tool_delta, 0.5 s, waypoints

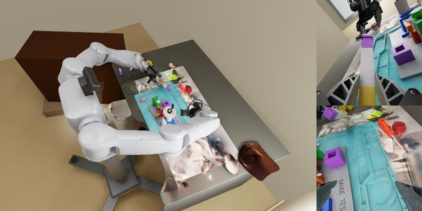R 181 1033 690, -31 65 70, 95 24 21, 81. L 36 1022 896, 72 25 -64, -65 57 -51, 20. Camera 1118, 0 82 57, 100 0 0

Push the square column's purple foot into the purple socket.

R500500500500500500501 L524491525456494552484
